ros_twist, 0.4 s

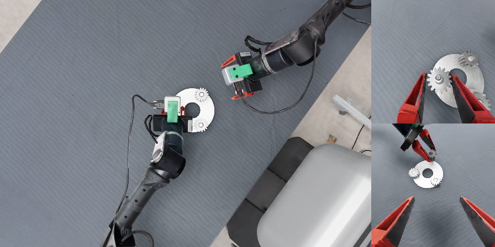R 338 -176 124, 38 51 -77, 80 -59 0, 86. L 425 -26 59, 35 -53 -77, -83 -56 1, 42. Camera 347 30 1037, 3 -4 -100, -81 -58 0

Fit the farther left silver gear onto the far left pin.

right_twist: {linear: {x: 0.000, y: 0.000, z: 0.000}, angular: {x: 0.00, y: 0.00, z: 0.00}}
right_gripper: {position: 0.088}
left_twist: {linear: {x: -0.002, y: -0.003, z: -0.008}, angular: {x: 0.00, y: 0.00, z: 0.00}}
left_gripper: {position: 0.000}
